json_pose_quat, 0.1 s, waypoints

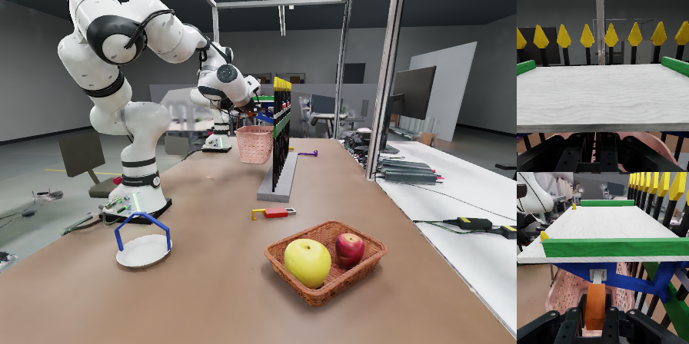R 354 -135 354, 8 88 -46, 100 -7 5, 25. L 321 39 363, 98 -5 -20, -6 -100 0, 16. Camera 556 -1301 454, -14 94 -32, 99 14 0
{"right": {"position": [0.354, -0.135, 0.354], "rotation": [0.340, -0.617, -0.591, -0.394], "gripper": 0.025}, "left": {"position": [0.321, 0.039, 0.363], "rotation": [0.017, 0.776, -0.022, 0.630], "gripper": 0.016}}

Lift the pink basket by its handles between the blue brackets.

{"right": {"position": [0.355, -0.116, 0.356], "rotation": [0.350, -0.612, -0.595, -0.385], "gripper": 0.000}, "left": {"rotation": [0.020, 0.777, -0.023, 0.628], "gripper": 0.000}}
